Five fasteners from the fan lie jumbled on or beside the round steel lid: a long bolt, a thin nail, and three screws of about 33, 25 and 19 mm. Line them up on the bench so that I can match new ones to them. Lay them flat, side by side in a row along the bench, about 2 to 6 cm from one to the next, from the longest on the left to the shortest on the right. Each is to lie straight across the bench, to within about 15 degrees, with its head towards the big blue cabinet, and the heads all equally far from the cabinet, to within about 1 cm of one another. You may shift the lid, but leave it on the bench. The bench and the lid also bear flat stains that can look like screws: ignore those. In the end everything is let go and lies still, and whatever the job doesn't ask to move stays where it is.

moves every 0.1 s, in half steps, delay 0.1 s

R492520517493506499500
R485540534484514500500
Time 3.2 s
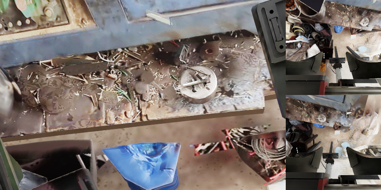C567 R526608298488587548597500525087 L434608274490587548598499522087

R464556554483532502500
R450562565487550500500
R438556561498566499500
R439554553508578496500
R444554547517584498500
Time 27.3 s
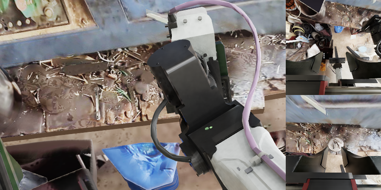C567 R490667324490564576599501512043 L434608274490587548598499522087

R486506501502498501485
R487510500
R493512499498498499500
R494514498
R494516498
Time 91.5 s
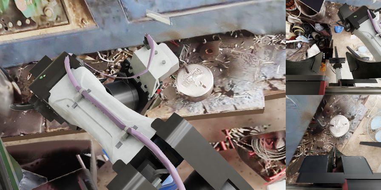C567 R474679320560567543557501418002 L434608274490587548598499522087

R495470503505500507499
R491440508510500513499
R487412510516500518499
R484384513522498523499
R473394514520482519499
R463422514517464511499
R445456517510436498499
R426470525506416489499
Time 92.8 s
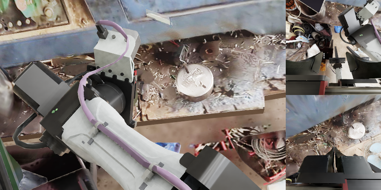C567 R461673322520569570597496476002 L434608274490587548598499522087

R398468546520426524499
R423472538518452522499
R442472533515470520499
R458472530513482516499
R470482524510488513499
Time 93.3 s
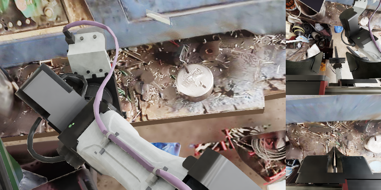C567 R451675323497568573600500504002 L434608274490587548598499522087

R481488520507494508499
R491494518505500507499
R492494517505500507499
R489488517505500507499
R491484518507500508499
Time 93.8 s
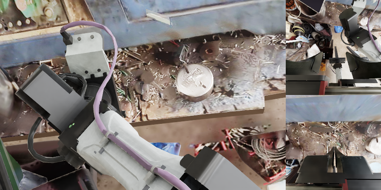C567 R451676324496568573600499506002 L434608274490587548598499522087

R491484518507500508499
R489484517507500508499
R489484517507500508499
R489484517507500508499
R491484518507500508499
R489484517507500508499
R489484517507500508499
R489484517507500508499
R489484517507500508499
R489484517507500508499
R489484517507500508499
R490486515505500507499
R491488511503498505499
R492490507
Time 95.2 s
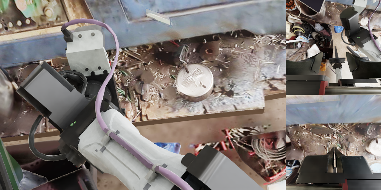C567 R451675325496567574600501505002 L434608274490587548598499522087

R491492505
R492492504
R492492504
R493494502
R492494501
R492492501
R492494501
R492494501
R494498501502498501499
R496504499500500500499
R497506500
R498510499
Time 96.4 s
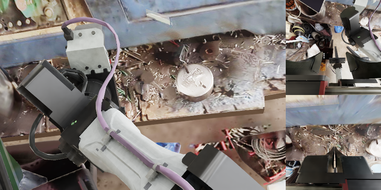C567 R451675326495566575600501505002 L434608274490587548598499522087

R498510499
R498510499498500499499
R500512497
R500514497
R500514497497500497499
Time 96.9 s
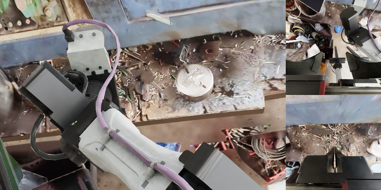C567 R451677326496567574600501505002 L434608274490587548598499522087

R500514497
R500512497
R500510497
R500510497498500499499
R500512497
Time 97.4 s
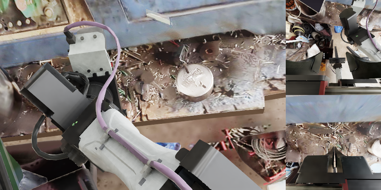C567 R451678325496568574600500505002 L434608274490587548598499522087

R500514497497500497499
R500514497
R501516496
R500500500500500500499
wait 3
R500500500500500500523
R500500500500500500523
R500502500500500500517
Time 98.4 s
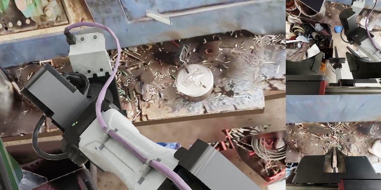C567 R451679326497568574600500505023 L434608274490587548598499522087

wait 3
R496466502505500507500
R492432507511500512500
R493398505516500518500
R496364505522498523500
R534376496528492520500
R568410489530486511500
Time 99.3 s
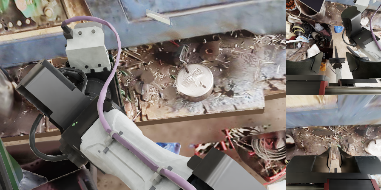C567 R451670326493563577600505505023 L434608274490587548598499522087

R612452493525476497525
R624466505525468492525
R614454533531458500515
R594438553541450510500
R552432560543452514500
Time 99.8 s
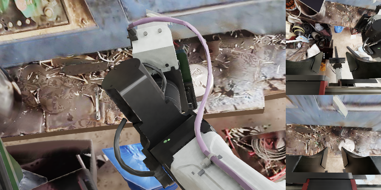C567 R483668327487556582599500515048 L434608274490587548598499522087

R520434552540456514500
R482448532530464511500
R467468512519470508500
R467488499510478503500
R477504494503484503500
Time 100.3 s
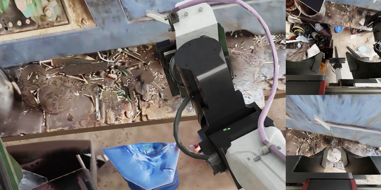C567 R488664334474544586596501528048 L434608274490587548598499522087

R482516491497490500500
R489518488493494499500
R489512488496496499500
R490506490
R490504490
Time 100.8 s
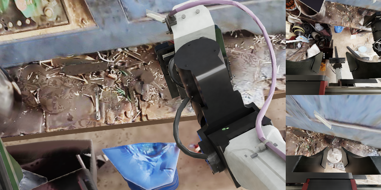C567 R488666334474546585596500529048 L434608274490587548598499522087

R492504491
R492504491
R493504492
R493504492
R492504491
R492504491
R492504491
R492504491
R492504491
R493504492
R493504492
R493504492
R493504492
R493504492
R493502492
R493502492
R495502493
R495500496
R495500496
R495500496
R495500496
R495500496
R498500496
hold
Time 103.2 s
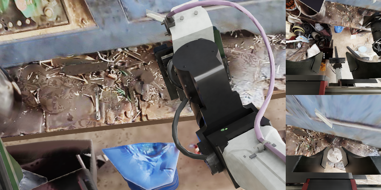C567 R488667333474546585596500530048 L434608274490587548598499522087

hold
hold
hold
R494502498500498500473
R491506498500498500473
R491506498500498500484
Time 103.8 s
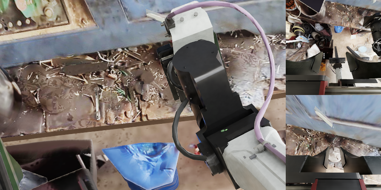C567 R487667333473547584595500530022 L434608274490587548598499522087

R491508498
R492512501
R494514501498498499500
R497514503
R499510504
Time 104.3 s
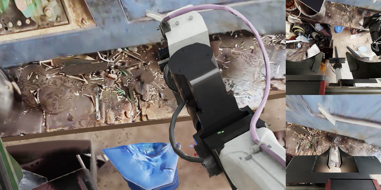C567 R486669332473548583595500531022 L434608274490587548598499522087

R499510504
R499512504500500500500
R499510504
R498508506500500500500
R498508506
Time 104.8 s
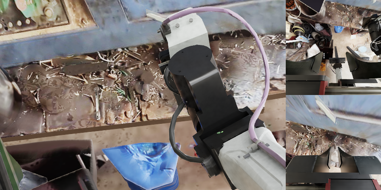C567 R486671332473550582595500531022 L434608274490587548598499522087

R498508506
R498508506500500500500
R498508506
R498508506
R498510506500500500500
